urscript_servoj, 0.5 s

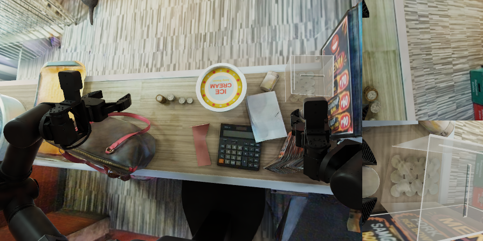R joints 8 -73 -7 -126 -108 50 -54, 429 -374 49, 57 -11 -81, 0 -99 13, 43. L joints -67 64 -48 -115 147 54 79, 481 236 202, 55 -7 -83, -13 -99 0, 105. Camera 306 -204 844, 12 30 -95, 3 -95 -30
servoj([0.1478, -1.2768, -0.1191, -2.1963, -1.8811, 0.8709, -0.9389]) # right
rq_move(150) # right
servoj([-1.1733, 1.1206, -0.8323, -2.0095, 2.5571, 0.9399, 1.3738]) # left
rq_move(0) # left

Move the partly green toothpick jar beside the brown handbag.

servoj([0.1257, -1.3328, -0.1768, -2.2183, -2.0303, 0.8919, -1.0120]) # right
rq_move(167) # right
